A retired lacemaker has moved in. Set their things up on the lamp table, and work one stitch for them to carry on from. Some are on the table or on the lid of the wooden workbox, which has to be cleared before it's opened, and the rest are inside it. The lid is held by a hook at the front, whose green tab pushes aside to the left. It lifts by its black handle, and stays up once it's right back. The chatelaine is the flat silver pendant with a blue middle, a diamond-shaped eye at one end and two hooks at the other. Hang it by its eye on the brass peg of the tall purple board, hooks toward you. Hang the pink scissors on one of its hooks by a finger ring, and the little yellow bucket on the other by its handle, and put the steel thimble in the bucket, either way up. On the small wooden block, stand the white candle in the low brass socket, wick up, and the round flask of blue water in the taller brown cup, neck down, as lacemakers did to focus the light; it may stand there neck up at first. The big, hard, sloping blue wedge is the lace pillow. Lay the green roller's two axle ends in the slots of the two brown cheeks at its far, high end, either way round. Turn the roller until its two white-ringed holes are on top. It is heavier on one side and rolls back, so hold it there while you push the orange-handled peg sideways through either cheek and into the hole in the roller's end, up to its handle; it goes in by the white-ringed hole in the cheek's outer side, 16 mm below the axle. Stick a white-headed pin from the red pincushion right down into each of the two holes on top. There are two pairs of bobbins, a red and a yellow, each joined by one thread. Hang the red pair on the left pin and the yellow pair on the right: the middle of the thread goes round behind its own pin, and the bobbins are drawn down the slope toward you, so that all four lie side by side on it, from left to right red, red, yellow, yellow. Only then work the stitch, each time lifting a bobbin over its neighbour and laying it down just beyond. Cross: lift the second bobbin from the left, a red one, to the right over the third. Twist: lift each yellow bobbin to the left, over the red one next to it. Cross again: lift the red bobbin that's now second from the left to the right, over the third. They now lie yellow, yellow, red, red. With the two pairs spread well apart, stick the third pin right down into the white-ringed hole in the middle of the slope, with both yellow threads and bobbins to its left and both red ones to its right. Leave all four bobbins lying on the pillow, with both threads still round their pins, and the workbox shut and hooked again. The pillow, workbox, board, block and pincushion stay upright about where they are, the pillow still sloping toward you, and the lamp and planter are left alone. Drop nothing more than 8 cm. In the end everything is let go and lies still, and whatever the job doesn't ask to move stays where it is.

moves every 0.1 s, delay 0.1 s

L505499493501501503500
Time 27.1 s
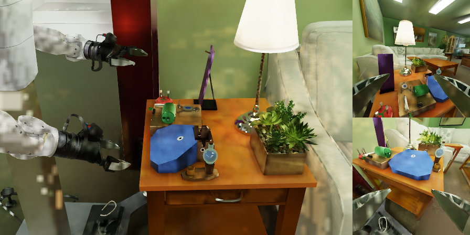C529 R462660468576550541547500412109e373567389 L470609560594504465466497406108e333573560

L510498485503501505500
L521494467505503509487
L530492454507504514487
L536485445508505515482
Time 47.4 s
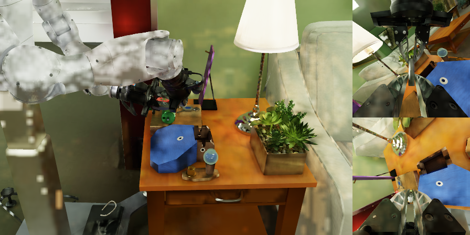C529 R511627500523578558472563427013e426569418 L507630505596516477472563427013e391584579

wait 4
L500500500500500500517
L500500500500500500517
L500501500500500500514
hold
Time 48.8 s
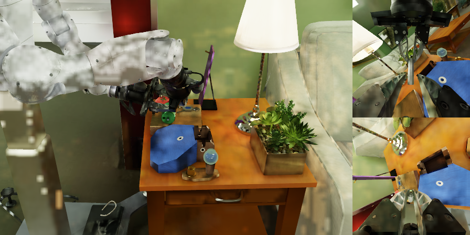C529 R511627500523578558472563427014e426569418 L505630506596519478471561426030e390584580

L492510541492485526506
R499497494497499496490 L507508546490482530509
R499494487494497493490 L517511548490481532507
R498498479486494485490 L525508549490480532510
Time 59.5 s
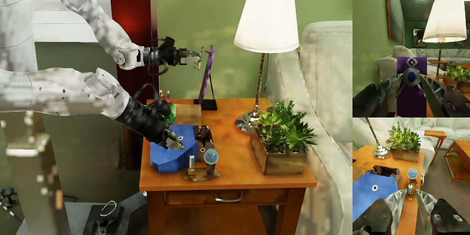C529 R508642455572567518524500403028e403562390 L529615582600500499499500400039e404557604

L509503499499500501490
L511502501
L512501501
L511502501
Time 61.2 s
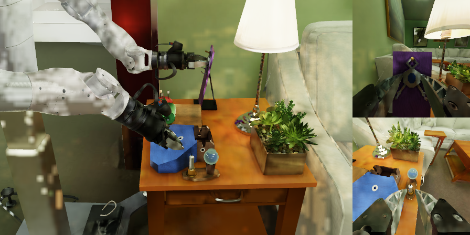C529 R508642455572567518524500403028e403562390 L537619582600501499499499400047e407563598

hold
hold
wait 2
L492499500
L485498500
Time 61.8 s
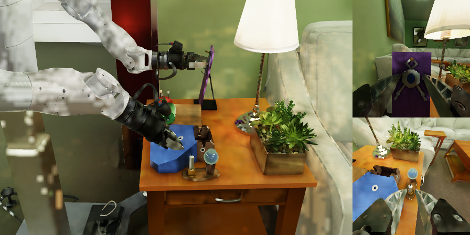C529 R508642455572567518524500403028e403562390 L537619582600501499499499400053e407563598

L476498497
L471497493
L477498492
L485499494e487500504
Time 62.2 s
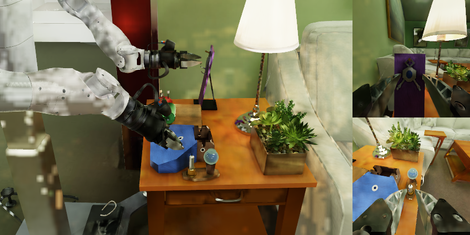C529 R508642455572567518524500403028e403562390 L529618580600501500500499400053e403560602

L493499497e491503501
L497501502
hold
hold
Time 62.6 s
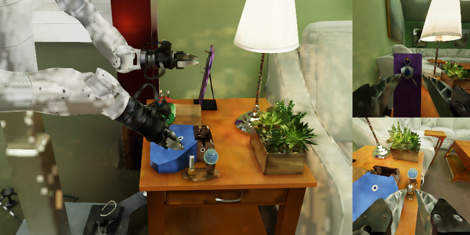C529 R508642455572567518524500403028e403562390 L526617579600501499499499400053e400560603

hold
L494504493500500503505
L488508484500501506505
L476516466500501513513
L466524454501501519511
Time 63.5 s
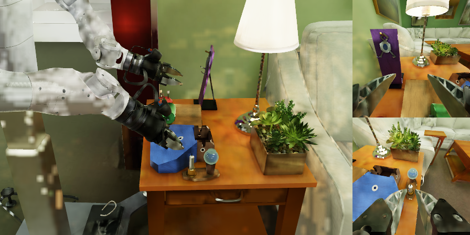C529 R508642455572567518524500403028e403562390 L508631555593538499499501400081e397558605

L468519450498501517514
L473516459499501514508
L482510471500501510507
L490505481500501506500
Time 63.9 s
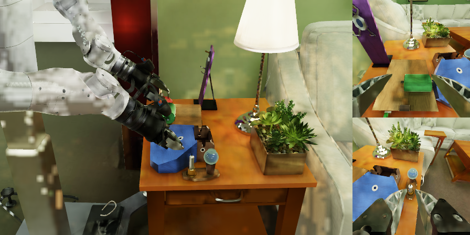C529 R508642455572567518524500403028e403562390 L495640537581559498497500400097e398564601

L496502492
L498500496
hold
hold
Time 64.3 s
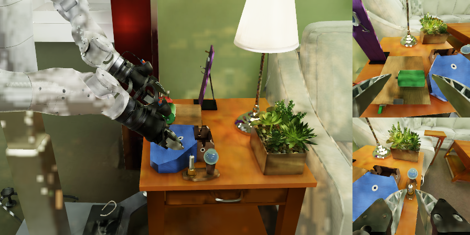C529 R508642455572567518524500403028e403562390 L494641533579562497497500400099e399566599

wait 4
L505507500
L510513500
L513518502
L514519502
L510513501
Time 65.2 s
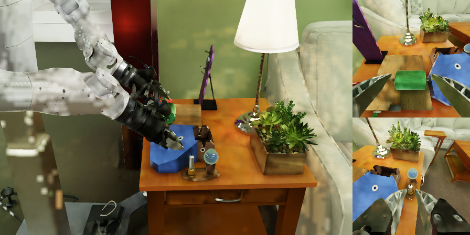C529 R508642455572567518524500403028e403562390 L497646533578562497496500400099e400567597

L506506501
L503501500500500499468
L502500501500500499468
L501500500500500500481
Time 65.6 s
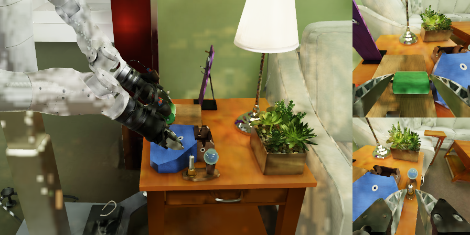C529 R508642455572567518524500403028e403562390 L499649533579562497496500400084e401569595

L500500500500500500489
L500500500500500500489
L500500500500500500489
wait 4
R498498493501500496493 L502491498
R497495486502499492493 L503481496
R491497476503499488485 L518471478499499498490
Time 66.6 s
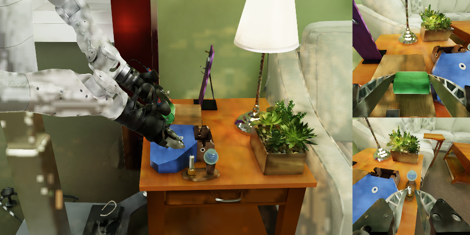C529 R508640454575564519525500403024e401561389 L499647533578563497496500400080e402569594

R489496471504499485488 L530468461499497498490
R487501475502499490492 L538474445499497497490
R491503482501499494500 L542483443499497497490
R496501493 L541491443500497498490e527521437
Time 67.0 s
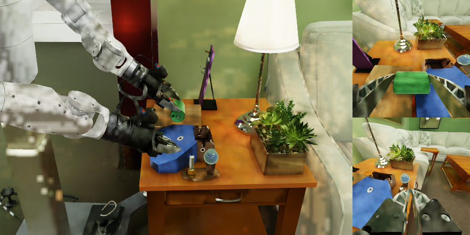C529 R506637445585548523526500403008e394557384 L510638517579561500500500400080e410575583

R497503496 L540494445500496498490e525515433
R498502500 L534497454499496499490
R499501500 L530497463500497499490
R499501500 L521502478
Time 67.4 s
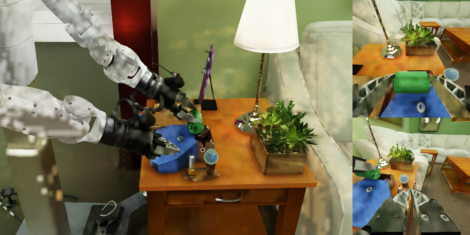C529 R505637443585547523526500404007e393556383 L523637496580560503504500400080e420580560

R499501500 L513507487
L506513498
L503512499500499499490
L500508499
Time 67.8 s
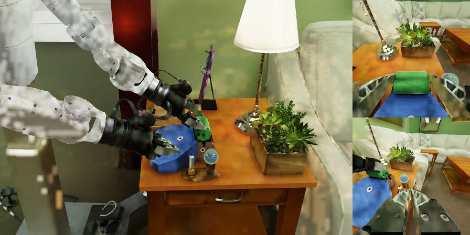C529 R505637444585547524527500404007e393556383 L528641491580559504505500400080e423579551

L500503499
hold
hold
L501498499
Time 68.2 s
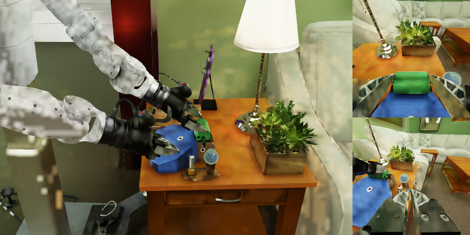C529 R505638444585547524527500404007e393556383 L528642491580559505506500400080e423580550

L501498499
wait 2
L500505500
L500511500
L499516500
L498518500
L498513500
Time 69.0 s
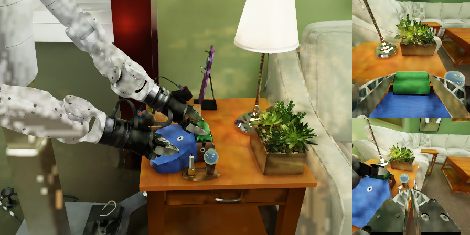C529 R505638444585547524527500404007e393556383 L529646491581559504506499400080e423580549

L498508501
L499504501
L499503501
L499502501
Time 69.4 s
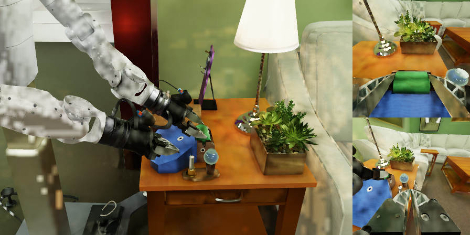C529 R505638444585547524527500404007e393556383 L528648491581559504506499400080e423580548

L499502501
L499502501
hold
hold
L499500500501500500514
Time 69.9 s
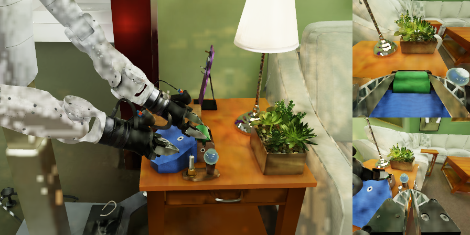C529 R505638444585547524527500404007e393556383 L528649491581559504506500400080e423580548

L500500500501500500513
L500501500501500500510
hold
hold
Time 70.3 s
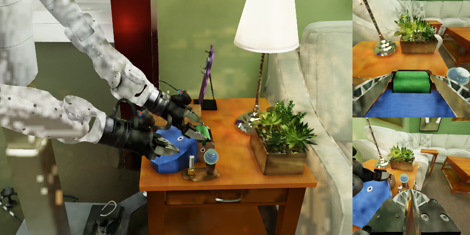C529 R505638444585547524527500404007e393556383 L528649491581559505506500400092e423580548

hold
L496491500
L492482501
L483478508499500503500
L476479517498500506500
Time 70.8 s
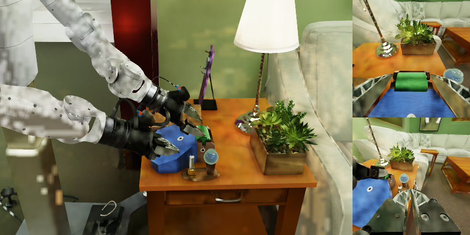C529 R505638444585547524527500404007e393556383 L526644491580559505506501400092e422580551

L481484516498500505500
L488489510499500503500
L494496505
L498500503
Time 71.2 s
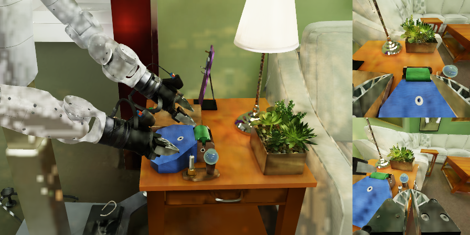C529 R505638444585547524527500404007e393556383 L519638496577564504506500400092e420581559

L499502502
L499502502
L499502502
L499501502
hold
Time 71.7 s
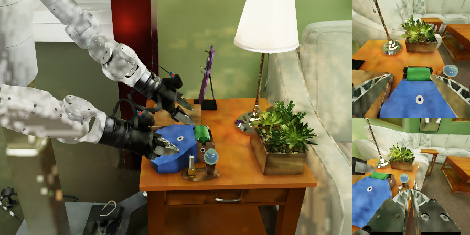C529 R505638444585547524527500404007e393556383 L519638497577564504506500400092e419581560

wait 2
L495502507500500501495
L490504513500500502495
L478507529500501505485
L468509539500502507488
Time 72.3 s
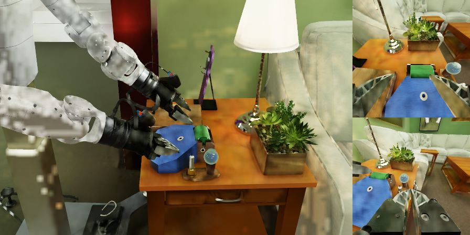C529 R505638444585547524527500404007e393556383 L516640501575566504505500400085e417580564

L464511548500502507482
L462511547500502508488
L461512550500502508482e467487545
L461510549500502507488e465483543
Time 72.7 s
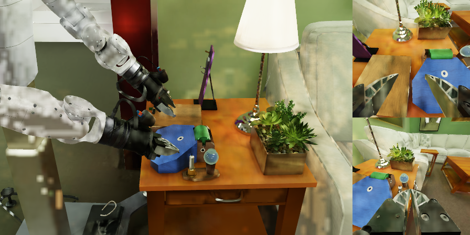C529 R505638444585547524527500404007e393556383 L501644519567574502502500400063e407577582

L460512550500502508482
L460512549500502508488
L462511549500502508483
L463511547500502508489
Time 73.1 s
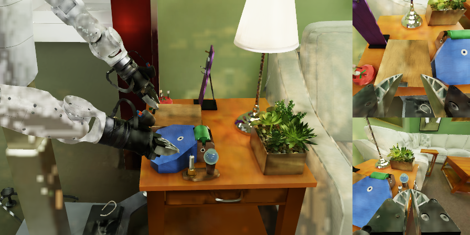C529 R505638444585547524527500404007e393556383 L485649539558581500499500400041e395567599

L470508541501501506488
L475507534501501505493
L483505521500501503494
L490503514500500502500e492490506
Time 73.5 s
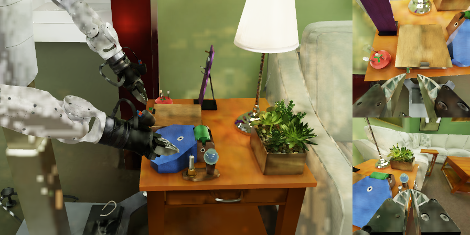C529 R505638444585547524527500404007e393556383 L473653554551586499497500400027e389554609

L495501504e494498502
L498500502
hold
hold
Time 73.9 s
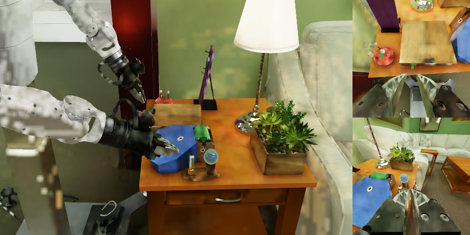C529 R505638444585547524527500404007e393556383 L471653557550587499497500400025e387553610

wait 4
L506507500
L511514500
L514519499
L516520499
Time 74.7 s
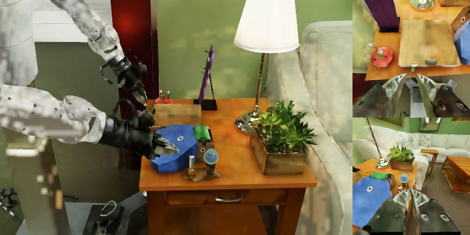C529 R505638443585547524527500404007e393556383 L474656557550587499497500400025e388555608

L512515502
L508510506
L504506509
L502504510
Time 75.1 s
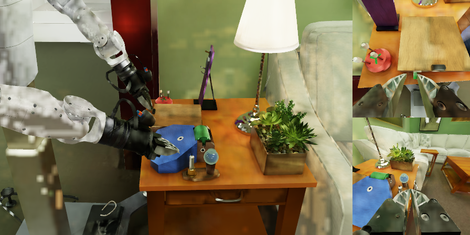C529 R505638443585547524527500404007e393556383 L478662558550587498497500400025e390559606

L501503512
L501503513
L500502508
L500501505
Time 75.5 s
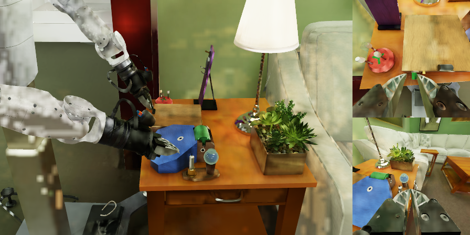C529 R505638443585547524527500404007e393556383 L478663561550587498497500400025e390558607

L501500502
L501500502
L501500502
L501500502
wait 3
L497491500
L494482498
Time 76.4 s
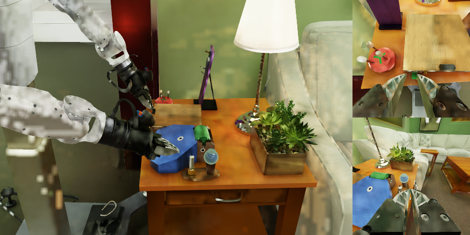C529 R505638443585547524527500404007e393556383 L478662562550587499497500400025e389557607

L497476480499501498508
L502474463499501496508
L506479454498501495513
L510484453498501495509
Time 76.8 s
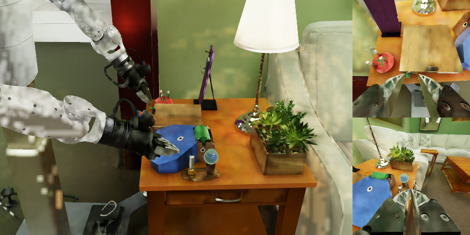C529 R505638443585547524527500404007e393556383 L479654555553585500498502400034e389557607

L507491465498501497508
L504494475498501498500
L501497489
L499499492
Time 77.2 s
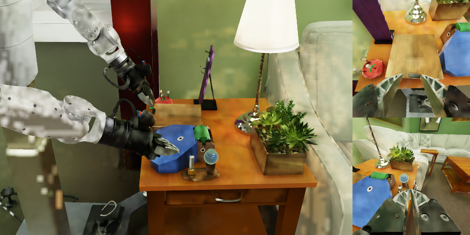C529 R505638443585547524527500404007e393556383 L482650545557582499498501400043e391563603

L499500495
L499500495
L499500496
L499500496
L499500496
L499500497
hold
